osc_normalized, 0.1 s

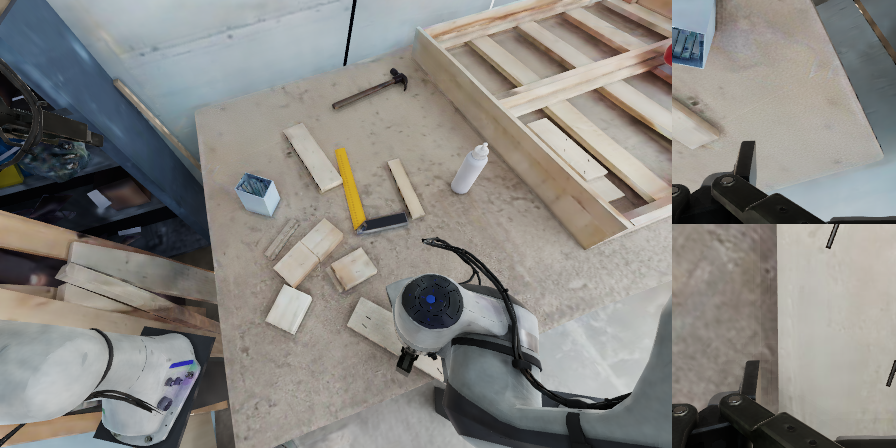R 130 -119 22, -5 -13 -99, -93 37 0, 88. L 350 539 384, 48 0 -88, -1 100 0, 88. Camera 70 9 684, 47 13 -88, 14 -99 -7

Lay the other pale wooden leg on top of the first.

[0.001, -0.002, -0.017, 0.000, 0.000, 0.000, -1.00, 0.000, 0.000, 0.000, 0.000, 0.000, 0.000, -1.00]
